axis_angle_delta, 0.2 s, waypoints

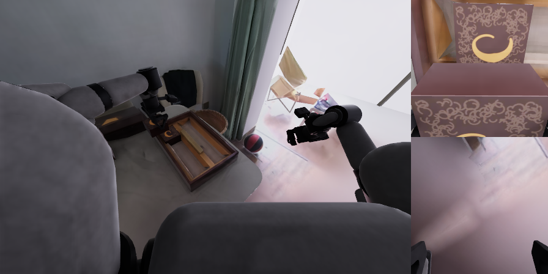R 491 -358 89, 45 -16 -88, 7 -97 22, 89. L 556 283 132, 0 -1 -100, -78 -62 0, 84. Base. Camera 61 62 543, 70 0 -72, 0 -100 0

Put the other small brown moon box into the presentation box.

right position: 0.1 0.0 0.0; rotation: 0.59 0.13 0.79 0.7
left position: 0.6 -2.5 -0.4; gripper: 4.4
